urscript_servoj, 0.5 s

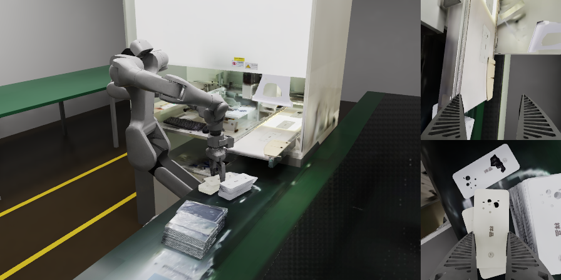R joints 4 -28 -112 -99 119 -58 -30, 404 -34 47, 2 9 -100, 82 -58 -4, 69. L joints 153 -17 -12 -163 -99 21 26, 361 248 259, 93 -3 -38, 38 2 93, 119. Camera 962 -1666 876, -32 88 -34, 94 34 0
servoj([0.0619, -0.4963, -1.9523, -1.7317, 2.0769, -1.0104, -0.5253]) # right
rq_move(109) # right
servoj([2.6768, -0.2956, -0.2143, -2.8460, -1.7218, 0.3633, 0.4569]) # left
rq_move(3) # left

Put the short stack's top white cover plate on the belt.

servoj([0.1922, -0.5917, -1.8281, -1.8560, 1.8627, -1.1767, -0.1458]) # right
rq_move(123) # right
